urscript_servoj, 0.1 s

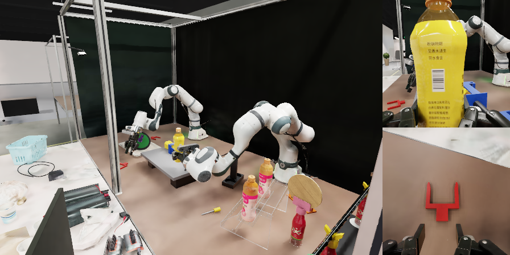R joints -14 47 26 -96 -39 166 14, 774 -354 82, 46 18 -87, 36 -93 0, 48. L joints 14 51 -31 -87 -69 101 130, 628 164 242, -20 -98 1, -98 20 1, 56. Camera 1284 1222 755, -56 -78 -28, -82 58 0
servoj([-0.2386, 0.8209, 0.4543, -1.6740, -0.6881, 2.9044, 0.2384]) # right
rq_move(116) # right
servoj([0.2424, 0.8928, -0.5365, -1.5178, -1.2077, 1.7695, 2.2723]) # left
rq_move(91) # left

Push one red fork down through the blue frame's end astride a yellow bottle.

rq_move(115) # right
servoj([0.2514, 0.8236, -0.5387, -1.5520, -1.2011, 1.7800, 2.2409]) # left
rq_move(207) # left
